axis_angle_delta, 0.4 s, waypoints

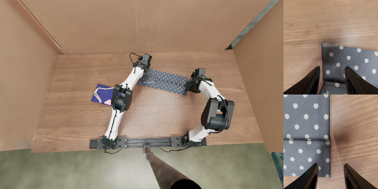R 377 -324 53, 25 -6 -97, -27 -96 -1, 39. L 546 24 52, 47 -4 -88, -7 -100 0, 39. Camera 29 39 930, 33 0 -94, -2 -100 -1

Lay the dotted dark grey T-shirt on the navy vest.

right rotation: -0.14 -0.27 0.95 0.1; gripper: 4.0
left position: 0.5 0.9 -0.1; rotation: 0.17 -0.28 0.94 2.9; gripper: 4.0
